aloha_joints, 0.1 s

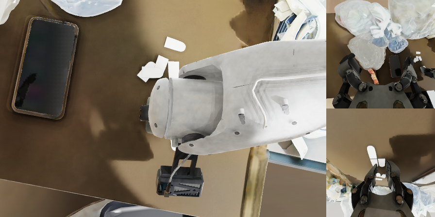R joints 2 -103 -48 -80 -74 -46 18, 302 48 19, 12 -4 -99, 6 100 -3, 24. L joints 88 -74 -111 -118 56 -24 -65, 455 342 250, 77 -22 -59, -27 -96 1, 120. Camera 157 214 880, 18 -18 -97, -3 -98 18
[1.536, -1.297, -1.940, -2.056, 0.978, -0.421, -1.142, 1.00, 0.032, -1.798, -0.837, -1.396, -1.299, -0.809, 0.322, 0.20]

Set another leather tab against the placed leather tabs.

[1.536, -1.297, -1.940, -2.056, 0.978, -0.421, -1.142, 1.00, 0.040, -1.781, -0.804, -1.391, -1.179, -0.814, 0.397, 0.21]
